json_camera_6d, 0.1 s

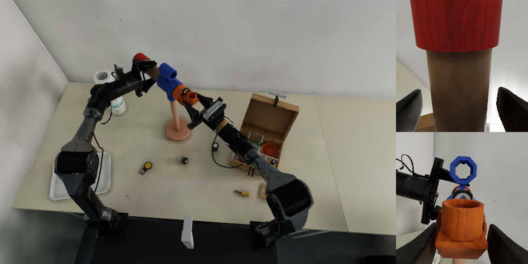R -22 -114 816, -71 -67 19, 69 -63 35, 48. L -177 -231 887, 70 -50 52, 15 -60 -78, 73. Camera 1021, 1 -48 -88
{"right": {"position": [-0.022, -0.114, 0.816], "rotation": [0.111, -0.383, -0.917, 0.692, -0.633, 0.348], "gripper": 0.048}, "left": {"position": [-0.177, -0.231, 0.887], "rotation": [-0.703, -0.622, 0.345, 0.149, -0.602, -0.784], "gripper": 0.073}}

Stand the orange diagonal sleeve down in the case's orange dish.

{"right": {"position": [-0.023, -0.113, 0.819], "rotation": [0.105, -0.387, -0.916, 0.694, -0.632, 0.346], "gripper": 0.046}, "left": {"position": [-0.177, -0.234, 0.888], "rotation": [-0.720, -0.606, 0.339, 0.142, -0.607, -0.782], "gripper": 0.074}}
